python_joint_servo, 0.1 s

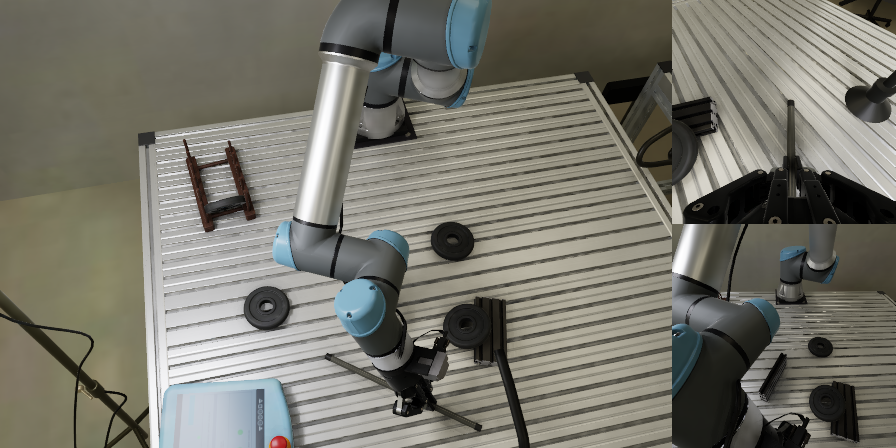R joints 62 -53 96 -139 -61 101, 711 -85 30, 31 38 -87, 78 -62 1, 11. Camera 997 -316 1126, -53 12 -84, 22 98 0
arm.servo_j([1.079, -0.931, 1.675, -2.426, -1.061, 1.767])
arm.gripper.move(0.011)

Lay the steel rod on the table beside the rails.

arm.servo_j([1.079, -0.923, 1.681, -2.435, -1.061, 1.767])
arm.gripper.move(0.000)
